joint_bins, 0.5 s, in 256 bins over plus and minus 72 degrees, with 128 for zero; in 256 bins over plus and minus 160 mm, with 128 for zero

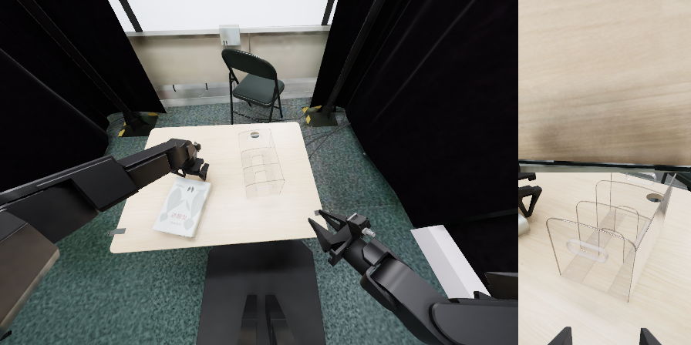R joints -4 57 90 -138 -17 -54 8, 303 -129 223, 75 51 -41, 56 -83 -1, 35. L joints 38 -38 -66 70 64 22 -75, 519 296 26, -15 4 -99, -14 -99 -2, 88. Torso joints 80. Base. Camera 216 25 621, 48 -1 -88, 0 -100 1

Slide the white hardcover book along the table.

128 128 128 128 128 128 128 90 118 114 129 156 134 154 134 229 128 128 128 128
